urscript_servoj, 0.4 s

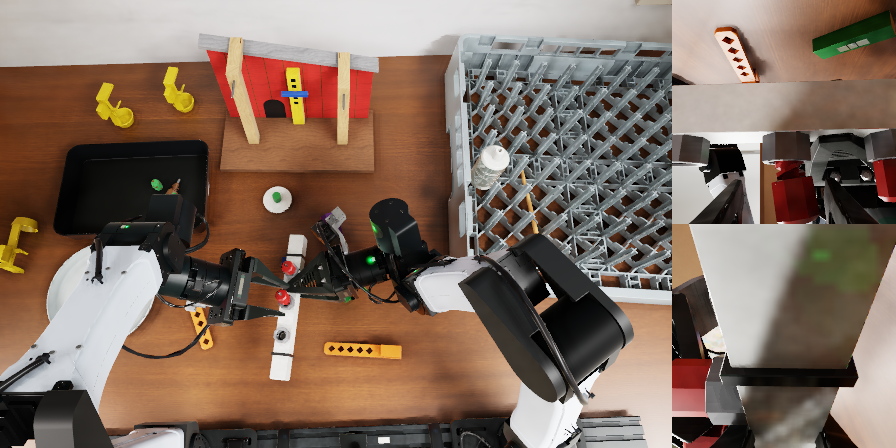R joints 32 114 41 45 -68 66, 237 83 90, -22 96 -17, -1 -18 -98, 24. L joints -1 87 51 -62 54 -79, 212 107 132, -11 -81 -57, 99 -15 2, 39. Camera 70 27 792, 36 -1 -93, -4 -100 0
servoj([0.5543, 1.9970, 0.7211, 0.7782, -1.1933, 1.1485]) # right
rq_move(190) # right
servoj([-0.0125, 1.5158, 0.8927, -1.0828, 0.9397, -1.3729]) # left
rq_move(149) # left

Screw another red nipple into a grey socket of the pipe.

rq_move(224) # right
servoj([-0.2029, 1.3931, 0.9850, -1.0727, 0.5785, -1.6813]) # left
rq_move(147) # left
